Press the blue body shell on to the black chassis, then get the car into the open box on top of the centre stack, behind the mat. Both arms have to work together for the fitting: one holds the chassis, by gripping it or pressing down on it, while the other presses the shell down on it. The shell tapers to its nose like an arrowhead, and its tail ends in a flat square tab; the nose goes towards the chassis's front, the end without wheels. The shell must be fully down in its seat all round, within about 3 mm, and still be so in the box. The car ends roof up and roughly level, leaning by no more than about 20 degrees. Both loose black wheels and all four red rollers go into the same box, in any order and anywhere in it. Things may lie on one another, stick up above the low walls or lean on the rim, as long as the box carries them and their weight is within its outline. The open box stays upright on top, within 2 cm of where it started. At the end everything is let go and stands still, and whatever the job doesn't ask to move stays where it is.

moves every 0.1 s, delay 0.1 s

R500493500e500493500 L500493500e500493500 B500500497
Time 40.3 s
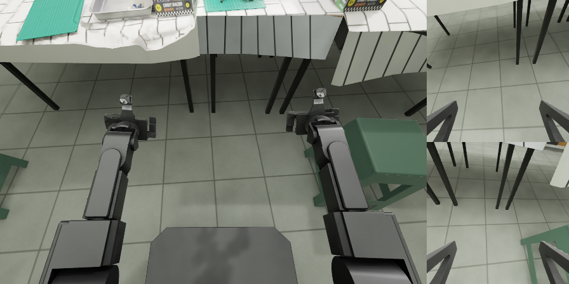C560 R576631357511554583599486496099e579607239 L433631354489553584599516503099e430607236

R501486499e501485500 L499485500e500486500
R501479500e501479500 L499479500e500479500
R501474500e501473500 L500474500e500473500
R501470500e501469500 L500469500e500469500
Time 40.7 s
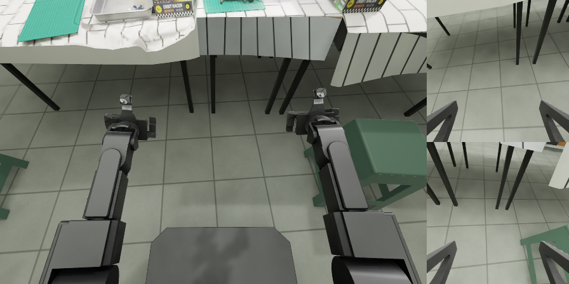C561 R579630349511554583599486496099e582606232 L436631346489553584599516503099e433606229

R501466499e501465500 L500465500e500465500
R500462500e501462500 L500461501e500462500
R500459501e500458500 L500458502e501458500
R500459501e500454500 L500458501e501454500
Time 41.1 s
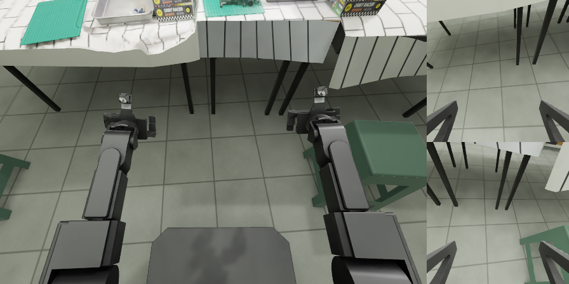C560 R577628353511555583599486496099e581605236 L434628349488554583599516504099e431605232

R501458501e500450499 L500457501e501450500
R501458502e499446499 L500457502e502446500
R500458502e497443499 L501457502e503443500
R500458502e496439499 L501456502e505439500
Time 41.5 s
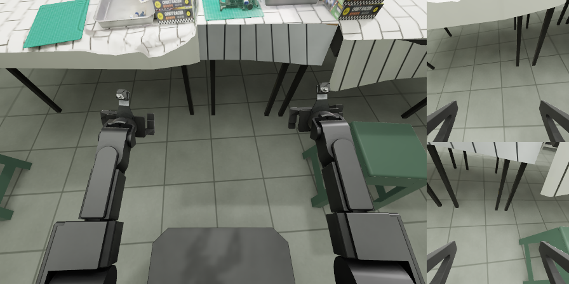C561 R577624349512556582599486495099e581605233 L434624346488554583599516504099e429605229

R500457502e495435499 L501455503e506436499
R500464502e494439499 L500462503e507439499
R500471502e493442498 L500469503e508442499
R500470501e492438498 L500468502e508438499
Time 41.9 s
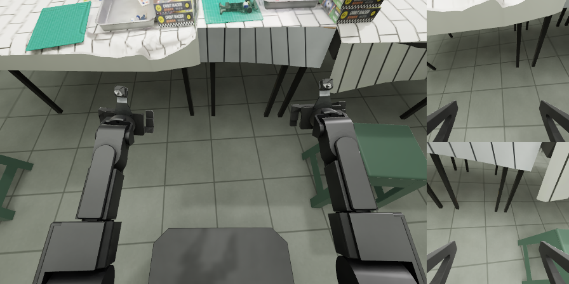C561 R573622349510555583599486497099e580605233 L431622344487554583599516505099e427605227

R500474501e492441498 L500471502e508441499
R500469501e492437498 L500467502e508437499
R500472501e492440498 L500470502e509440499
R500468501e492436498 L500466502e509436499
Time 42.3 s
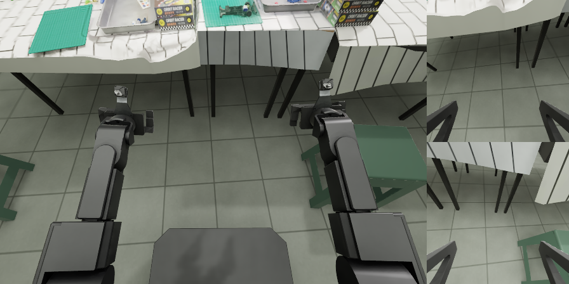C561 R580619347512555583599486495099e585603231 L437620345488554584599516503099e431603228

R500471501e492439498 L499469502e509439499
R500473502e492442498 L500471503e509443499
R500470501e492438498 L499468502e509438499
R501473501e492441498 L499471502e509442499
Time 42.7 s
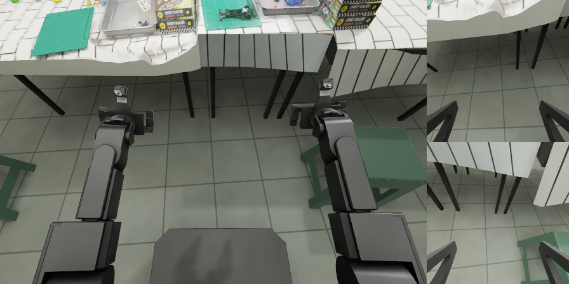C561 R576621349511555583599486496099e582605233 L434622345488553584599516504099e429605228

R500469501e492437498 L499467502e509437499
R501473501e492440498 L499471502e509440499
R500468502e492436498 L499466502e509437499
R500472501e492439498 L499470502e509440499
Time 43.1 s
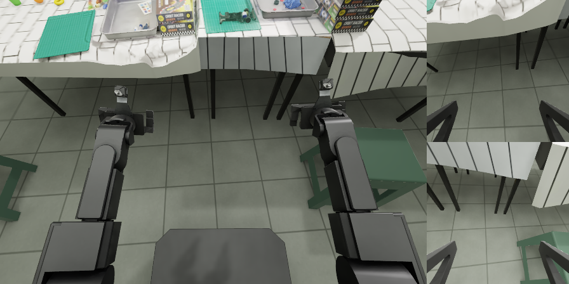C561 R578620351512555583599486495099e582604235 L435621348488554584599516503099e429604231

R500474502e492442498 L500472503e509443499
R500470501e492438498 L499469502e509439499
R501474500e492441498 L499472501e509441499
R500470501e492437498 L499467502e509438499
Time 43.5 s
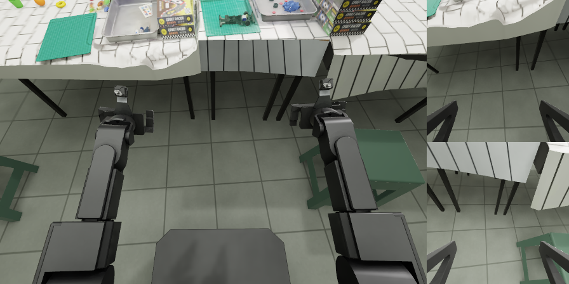C561 R578622349512555583599486495099e583606233 L435622347489553584599516503099e430606230

R501473501e492440498 L499471501e509441499
R500469501e492436498 L499466502e509437499
R501472501e492439498 L499469502e509439499
R500474501e492442498 L499472503e509443499
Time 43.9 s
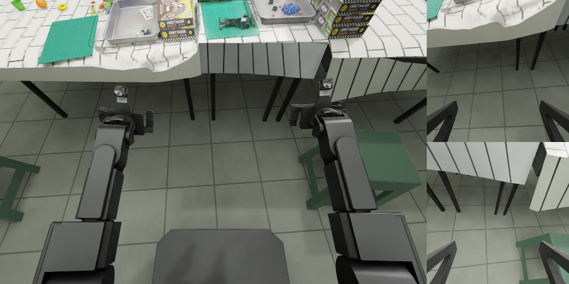C561 R576621350511555583599486496099e582605233 L434622346488554583599516504099e429605229

R501470501e492438498 L499468502e509439499
R501474500e492441498 L499472501e509441499
R501470501e492437498 L499468502e509438499
R501473501e492440498 L499471502e509441499
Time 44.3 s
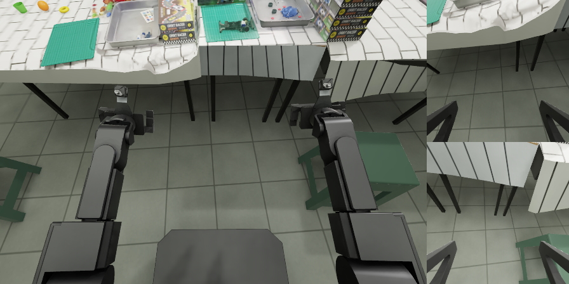C561 R578619348511555583599486496099e584602232 L436619344488553584599516504099e431603227

R501469501e492436498 L499467502e509437499
R501472501e492439498 L499470502e509439499
R501474501e492442498 L499472502e509443499
R501471501e492438498 L499469502e509438499
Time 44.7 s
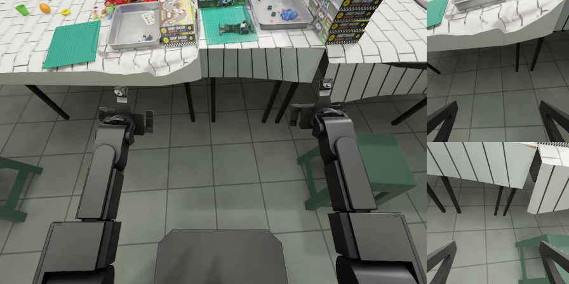C561 R576622351511555583599486496099e581606235 L434623348488553584599516504099e428606231

R501474500e492441498 L499472501e509442499
R501470501e492437498 L499468502e509437499
R501473500e492440498 L499471502e509440499
R501468501e492436498 L499467502e509436499
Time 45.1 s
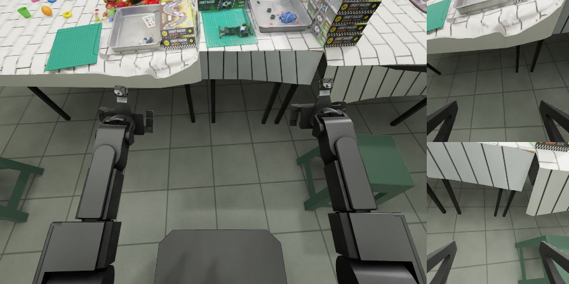C560 R578619351512555583599486495099e583603234 L436620349489553584599516503099e429603232

R501472501e492439498 L499470502e509440499
R501474502e492442498 L499472502e509443499
R501471501e492438498 L499469502e509439499
R501474500e492441498 L499472501e509441499
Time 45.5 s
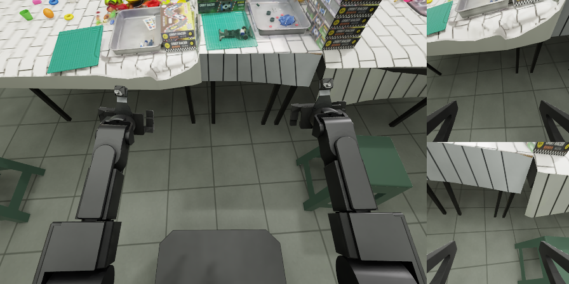C561 R577622347512554583599486495099e581606231 L435623345489553584599516503099e428606228

R501470501e492437498 L499468502e509437499
R501473500e492440498 L499471501e509441499
R501473501e492441498 L499471502e509441499
R501476501e492444498 L499474502e509444499
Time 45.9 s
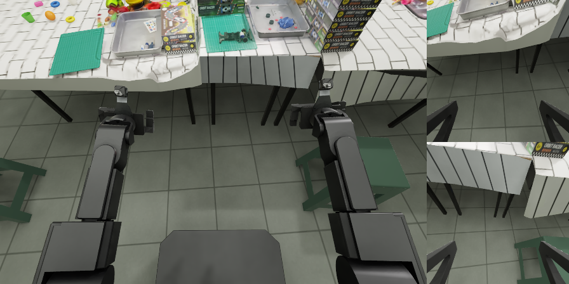C561 R577619352511555583599486496099e582603236 L434620349488553584599516504099e429603232

R501479501e492447498 L499477502e509447499
R501483500e492450498 L499480501e509450499
R502486499e493452498 L499483500e508452499
R502487499e493455498 L500484500e508455499
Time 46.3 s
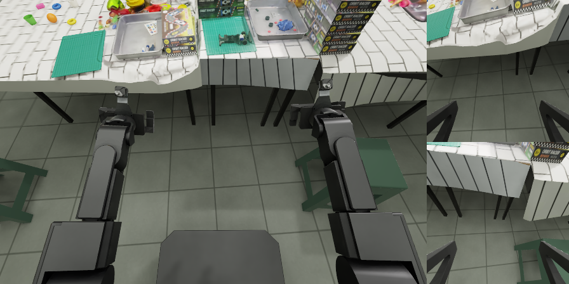C561 R575621351511553584599486495099e580604234 L433622349489552585599516503099e427604231

R501487498e493458498 L500485500e508458499
R501486499e493461498 L501485500e508461499
R501485499e493464498 L499483500e507464499
R501484499e495467498 L498483500e505467499
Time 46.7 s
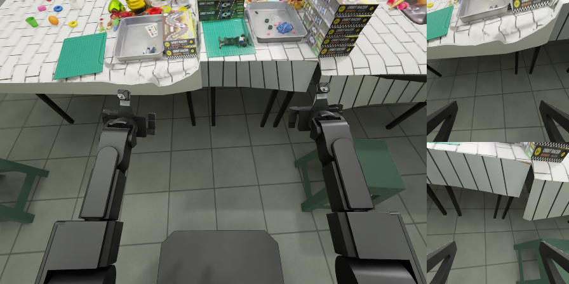C562 R580626348512554583599486496099e584606231 L438627346490553584599516502099e432606229

R501484499e496469499 L498483500e504469499
R500483500e497472500 L500484499e504472499
R500484500e497475500 L500484499e503475499
R500484500e498478500 L500483500e502477500
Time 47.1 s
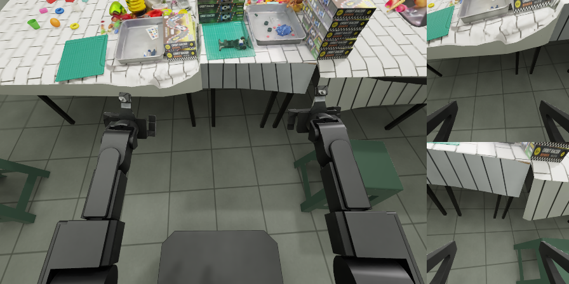C561 R578626349511554583599486496099e582603232 L436627345489553584599516503099e432603228

R500484500e499480500 L500484500e501480500
R500485500e499483500 L500485500e501483500
R500487500e499486500 L500488500e501486500
R500490500e499489500 L500491500e501489500
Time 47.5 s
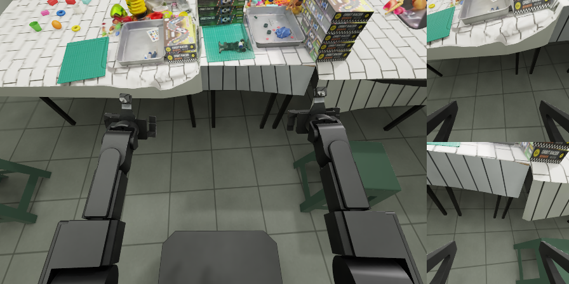C561 R576629352511555583599486496099e580606235 L433630348488553584599516503099e430606231

R499493500 L500494500
R499495501 L501496501
R499496501 L501497501
R499496501 L501497501
R499497501 L501498501
R499497501 L501497501
R499497500 L501498500
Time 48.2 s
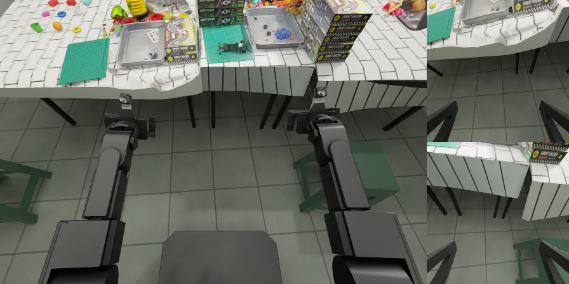C561 R576630350511555583599486496099e579607233 L433631347489554584599516503099e429607229

R499498500
L501498501
L500498500
hold
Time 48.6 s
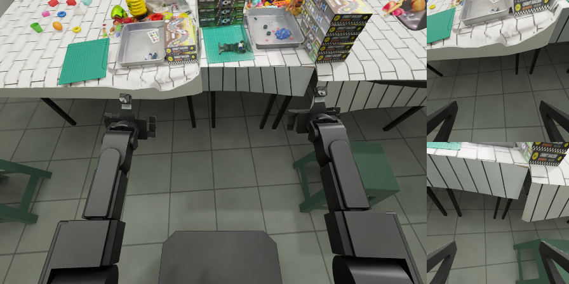C561 R576630350511554583599486496099e579607233 L433631347489553584599516503099e429607229

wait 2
R500496502e503498502
R498482509503498500500e510495508
R493462519507496501500e521490517
R491441527511494500500e533484526
R487424532513491499500e541476535
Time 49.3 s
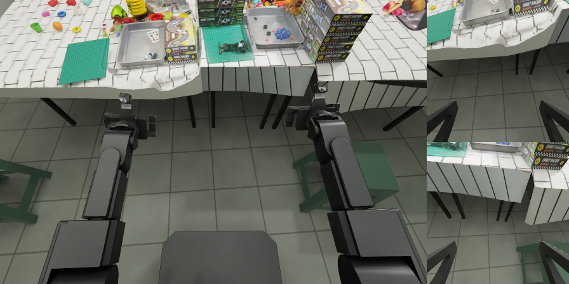C561 R574624353508551585599489498099e584605236 L433631347489553584599516503099e429607229

R479420526512489501500e546469538
R474424517509487501500e550461537
R471432505505485499500e552453536
R473443494501485498500e553446532
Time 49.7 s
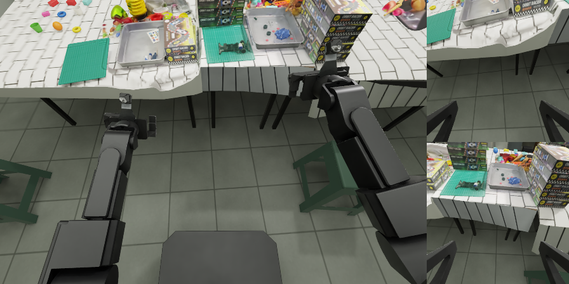C561 R565596361493541591599493510099e602592249 L433631347489553584599516503099e429607229

R476459482496486498500e551440526
R484476471491487497500e548435520
R494491461486489495500e545433512
R509503453481494493500e540432504
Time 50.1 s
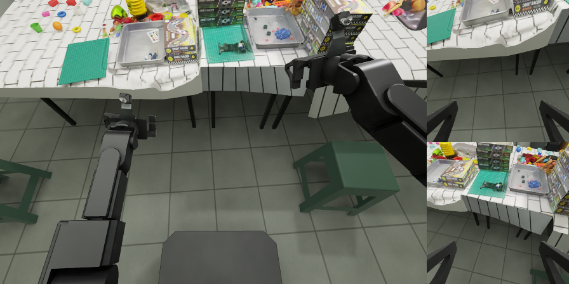C561 R557585352478551583596497528099e621570258 L433631347489553584599516503099e429607229

R519511447478497493500e535435497
R527515442477500493500e530439490
R534517439477504493500e525444485
R534515438478505494500e520451482
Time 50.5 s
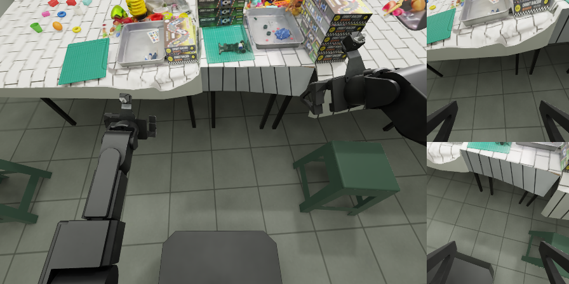C561 R566592330482577561596500529099e634546257 L433631347489553584599516503099e429607229

R532511442480506495500e516459481
R528507450483506496500e512467482
R521504462487505497500e508476486
R513501477493503498500e504485491
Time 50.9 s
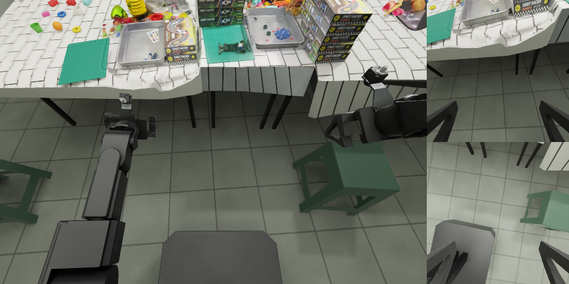C561 R578597309491592538598501520099e640531251 L433631347489553584599516503099e429607229

R505499490497501499500e502493496
R503498497
R503497500
R503497500
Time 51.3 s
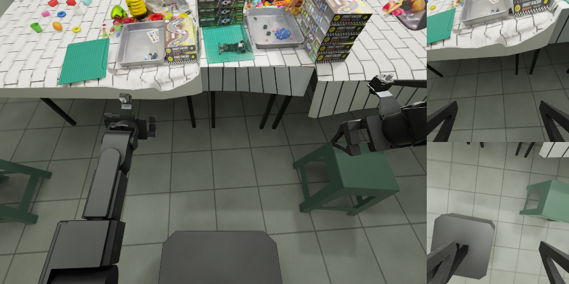C561 R579598304493594534598501519099e641529249 L433631347489553584599516503099e429607229

R503497500
R503497500
R502498499
hold
hold
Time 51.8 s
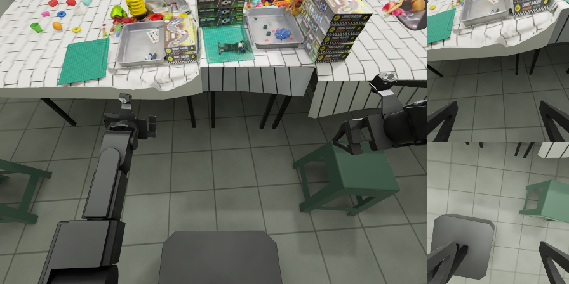C561 R580597305493594534598500518099e641528249 L433631347489553584599516503099e429607229

hold
L503497502500501501500e499499502
L511491505501504502500e497498505
L523481510503509504500e493496510
L537471514504514507500e488494516
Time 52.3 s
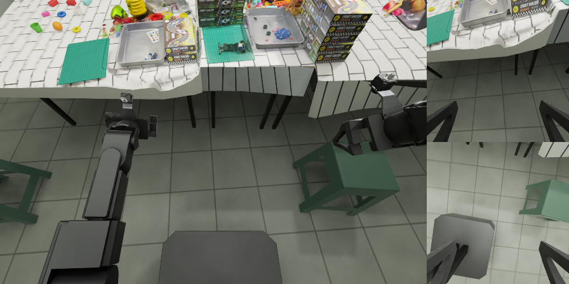C561 R580597304493594534598500518099e641528249 L436630347491553585599517500099e428607230

L545460517506518510500e484491523
L555453516508521512500e482489528
L562455508508523514500e480487529
L568459499507526516500e479485530
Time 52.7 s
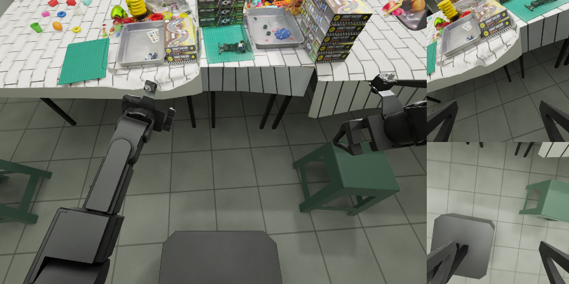C561 R580597304493594534598500518099e641528249 L455618351506547588592531477099e423604237

L569462489507528517500e479482531
L568466479508528518500e478480531
L564474468508528519500e478478531
L559484457506529519500e478476530
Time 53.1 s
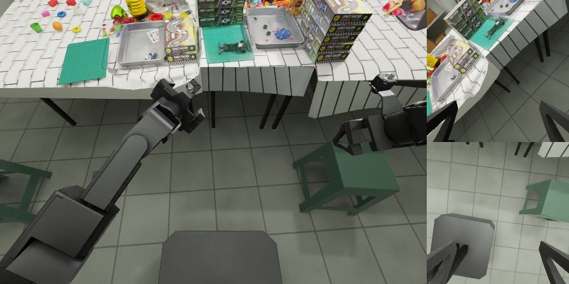C561 R580597304493594534598500518099e641528249 L482606344528545585567554449099e415598248

L550491450506528520500e479475528
L539497445506526520500e481474527
L530502441504525519500e482474525
L519507440504524519500e483474522
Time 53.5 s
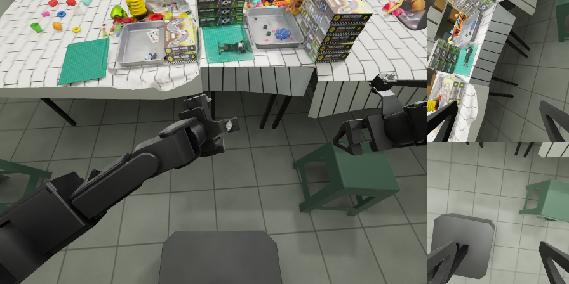C561 R580597304493594534598500518099e641528249 L501606323545551573526570434099e407589258

L509508442504523517500e484475519
L501510444502521516500e485476516
L495509450502517515500e487478514
L492507456502515512500e489480513
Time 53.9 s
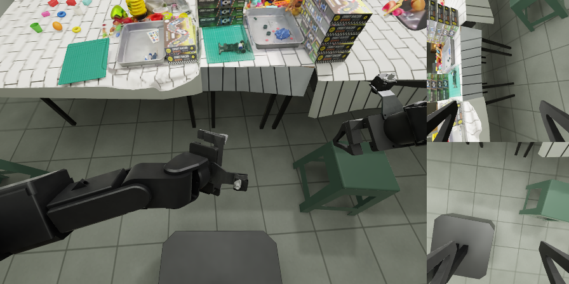C561 R580597304493594534598500518099e641528249 L504611299551562560488574434099e401581265

L490506462501513510500e490482510
L487505470500510509500e491485508
L491502479501508506500e494488506
L493499490501504504500e496492505
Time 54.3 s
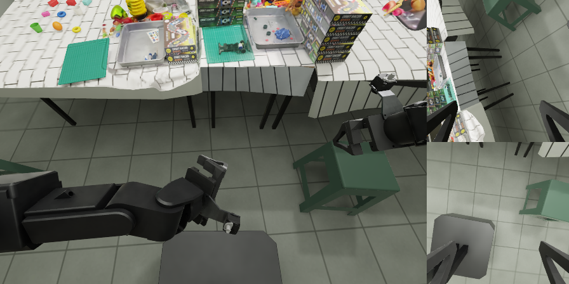C561 R580597304493594534598500518099e641528249 L501614284552568551468571437099e398575268

L496499497e498495503
L498498502
L498499502
L498499502
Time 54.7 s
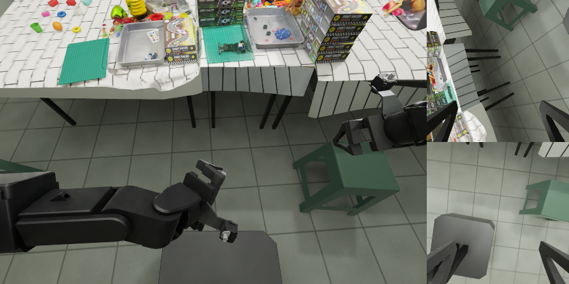C561 R580597304493594534598500518099e641528249 L500614282552569550465571439099e398574268

L498499502
L498499502
L498499502
hold
hold
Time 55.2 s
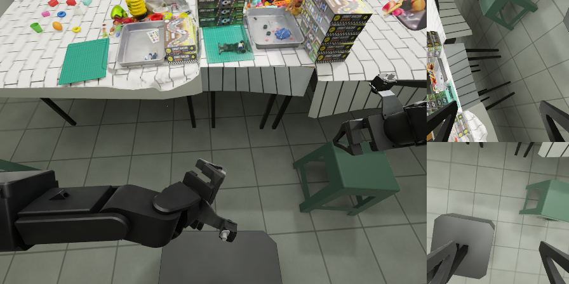C561 R580597304493594534598500518099e641528249 L500614282552569551465571439099e398574269

hold
B505500500
B510501500
B515501500
B518502500
B520502500
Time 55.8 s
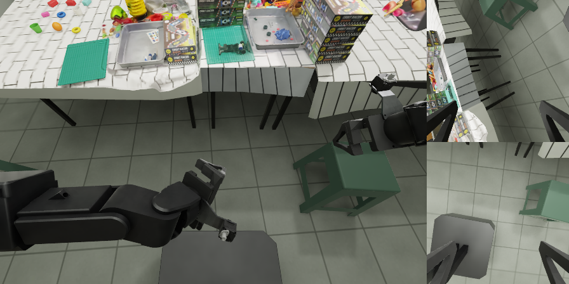C561 R580597305493594534598500518099e641528249 L499614283551569551465571439099e397574269

B520503500
B520503500
B520503500
B520503500
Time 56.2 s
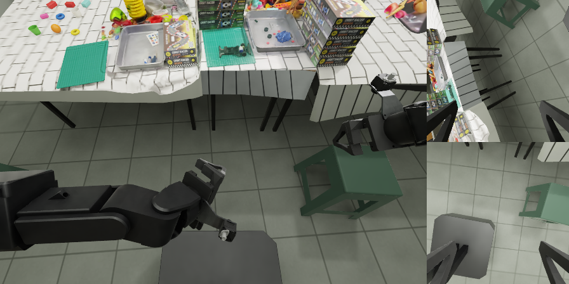C560 R580596307493594534598500518099e642527252 L500613285551569551465571439099e398572272

B520503500
B521503500
B521503500
B521503500
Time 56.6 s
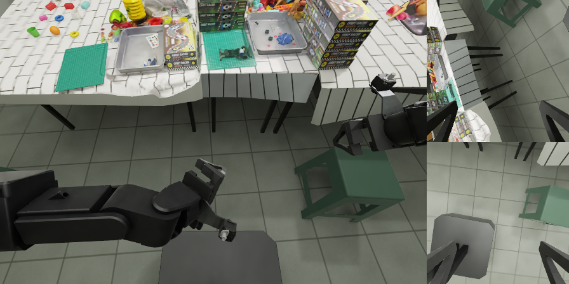C560 R579594307493594534598500519099e641525252 L499611284551569551465571439099e397570270

B520503500
B520503500
B520504500
B520504500
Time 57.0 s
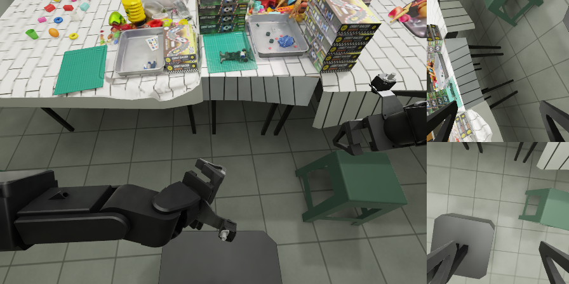C561 R581597304493594534598500519099e643527248 L501613282551569551465571439099e399573268

B520504500
B520503500
B520503500
B521503500
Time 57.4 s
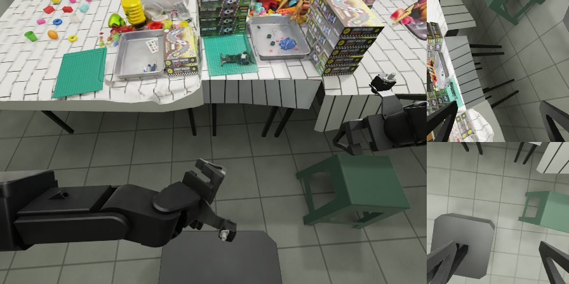C561 R581596307493594534598500519099e642527252 L500613285551569551465571439099e398572270

B521503500
B521503500
B520503500
B520503500
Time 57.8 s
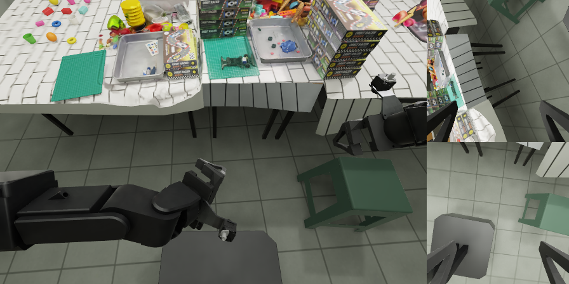C561 R574596307493594534598500520099e636526252 L494612284551569551465571439099e392572269

B520503500
B520503500
B520503500
B520503500
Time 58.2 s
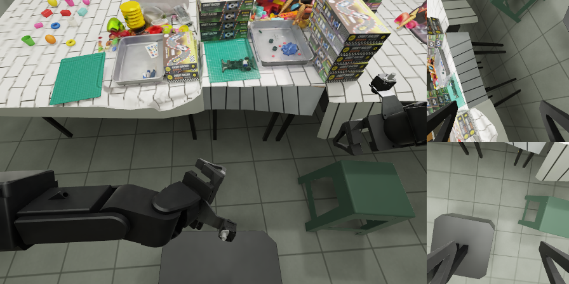C560 R578595305493594534598500518099e640526249 L498612283551569551465571439099e396571269

B520503500
B520503500
B521503500
B521504500
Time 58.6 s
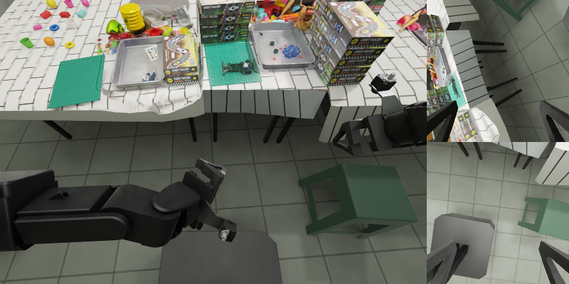C561 R584596305493594534598500519099e646527250 L503613282551569551465571439099e401573267

B521504500
B520504500
B520503500
B520503500
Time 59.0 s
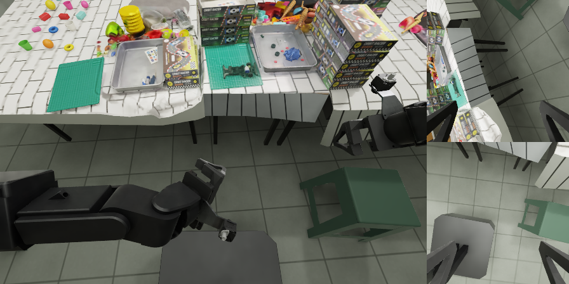C559 R583594308493594534598500519099e645525254 L503611286551569551465571439099e401571271

B520503500
B520503500
B520503500
B520503500
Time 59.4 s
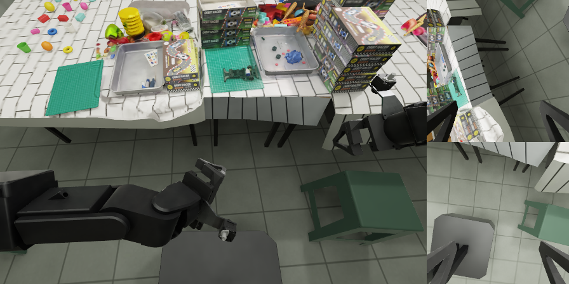C561 R582598306493594534598500519099e644529252 L501615283551569551465571439099e399574269

B521503500
B521503500
B521503500
B520503500
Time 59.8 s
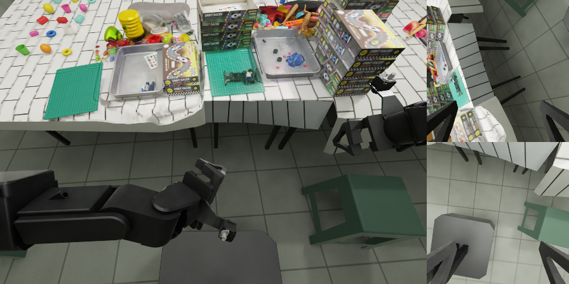C561 R580597306493594534598500518099e641527250 L499614284551569551464571439099e397573270

B520503500
B520503500
B520503500
B520504500
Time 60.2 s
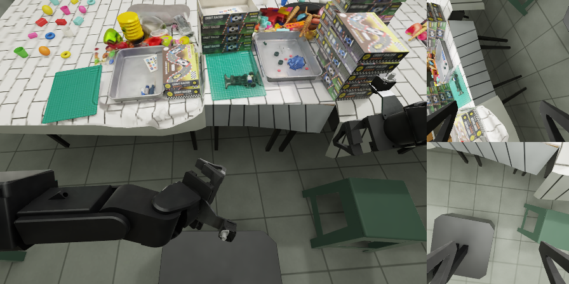C561 R580598306493594534598500519099e642528251 L500615284551569551465571439099e398574269

B520504500
B520504500
B521503500
B521503500
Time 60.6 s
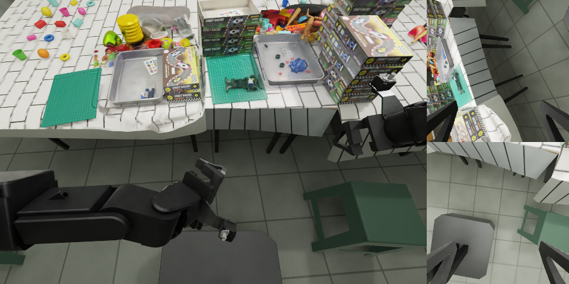C560 R582595305494594534598500518099e643525249 L501612284552569550464571439099e399571271

B521503500
B520503500
B520503500
B520503500
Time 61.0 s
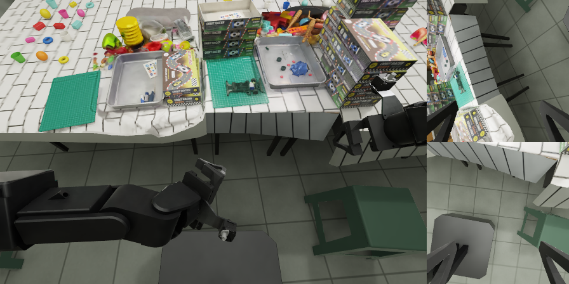C561 R584596308493594534598500519099e646527253 L504613286551569551465571439099e402572271

B520503500
B520503500
B520503500
B520503500
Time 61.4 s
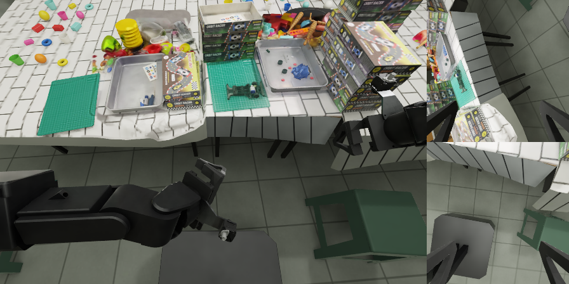C561 R581597306493594534598500518099e642528250 L500614284551569551464571439099e398573271

B521503500
B521503500
B521503500
B520504500
